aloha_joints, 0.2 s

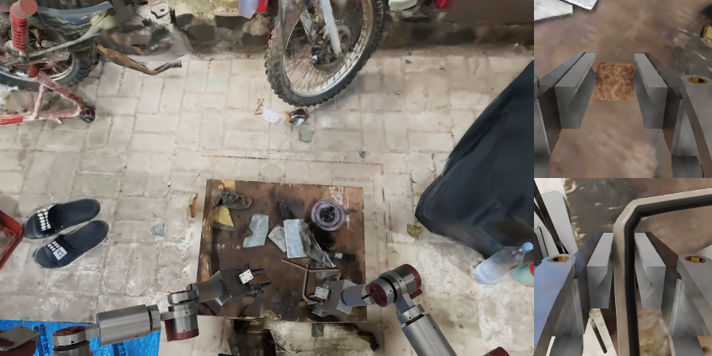R joints 118 -85 -109 -68 32 75 -45, 311 -117 83, 10 36 -93, 96 -28 0, 14. L joints 65 91 -25 -57 -8 28 -24, 375 35 68, 34 -55 -76, -85 -52 -1, 27. Camera 48 2 1450, 43 3 -90, 6 -100 0
[1.138, 1.589, -0.442, -0.994, -0.139, 0.485, -0.418, 0.33, 2.056, -1.486, -1.895, -1.182, 0.559, 1.305, -0.785, 0.17]

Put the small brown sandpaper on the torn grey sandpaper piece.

[1.229, 1.626, -0.622, -1.015, 0.112, 0.563, -0.594, 0.31, 2.056, -1.486, -1.895, -1.182, 0.559, 1.305, -0.785, 0.00]
